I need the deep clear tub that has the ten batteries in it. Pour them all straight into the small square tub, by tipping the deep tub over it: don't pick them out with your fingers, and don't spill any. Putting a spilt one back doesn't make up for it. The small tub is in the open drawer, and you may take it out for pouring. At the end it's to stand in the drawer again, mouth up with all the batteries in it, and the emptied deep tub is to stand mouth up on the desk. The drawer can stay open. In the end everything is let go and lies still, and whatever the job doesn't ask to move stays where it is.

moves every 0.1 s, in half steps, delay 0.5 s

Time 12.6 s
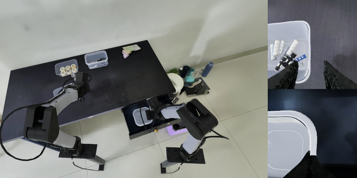C559 R524735342478592531595514528002 L408702376461573556589515543039

R499440506
R497446507
R497446510
R494440512507498503499
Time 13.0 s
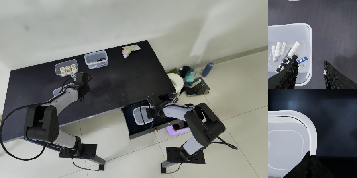C559 R525727341479593529595513528002 L406702377458571556588516545039

R493438515508498504499
R493438515509498506499
R495440514508498504499
R494446512508498504499
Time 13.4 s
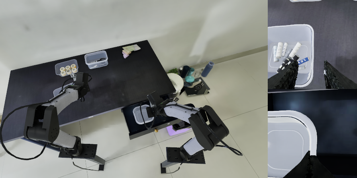C559 R526725340480594527595512528002 L406702377457571556587516546039

R493450515508498504499
R495456514509498506499
R495456514509498506499
R493456515511498505499
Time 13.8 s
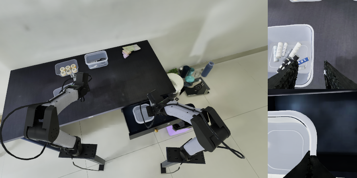C559 R525722341480594527595512528002 L406702377457571556587516546039

R495458514511498505499
R495462514509498506499
R497478510507498503499
R501494504
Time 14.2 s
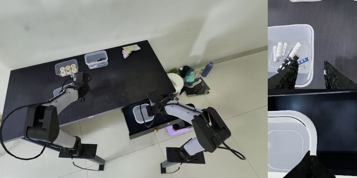C559 R525721341480594526595512528002 L406702377457571556587516546039

hold
hold
hold
hold
